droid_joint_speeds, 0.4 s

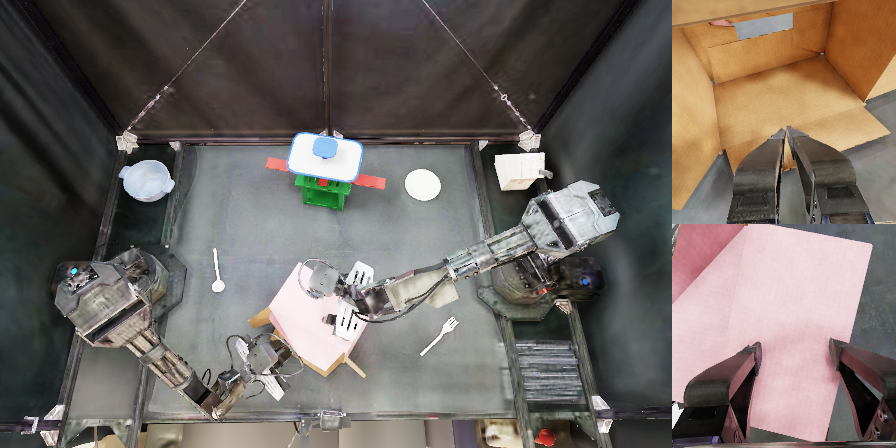R joints 19 7 11 -26 47 50, -92 4 153, 14 53 -84, 95 -30 -3, 58. L joints -50 28 26 -109 -71 39, -152 89 45, 60 -67 -43, -75 -66 -1, 0. Camera -308 4 1033, 42 -2 -91, -2 -100 1

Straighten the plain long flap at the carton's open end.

[0.00, 0.00, 0.01, 0.00, 0.00, 0.00, 0.20, -0.08, 0.16, -0.06, -0.09, 0.04, -0.09, 1.00]
